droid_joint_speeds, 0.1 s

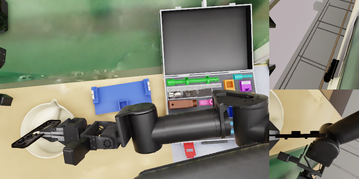R joints -29 -6 90 -86 -6 10 -6, 235 306 160, 25 93 -26, 91 -13 40, 3. L joints -19 55 -55 -58 -85 33 54, 507 402 206, 82 -57 9, 56 75 -35, 62. Camera 190 50 904, 15 -3 -99, -22 -98 0

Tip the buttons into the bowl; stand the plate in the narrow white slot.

[0.21, 0.00, -0.25, 0.08, -0.46, -0.20, 0.15, 1.00, 0.00, 0.00, 0.00, 0.00, 0.00, 0.00, 0.00, 0.42]
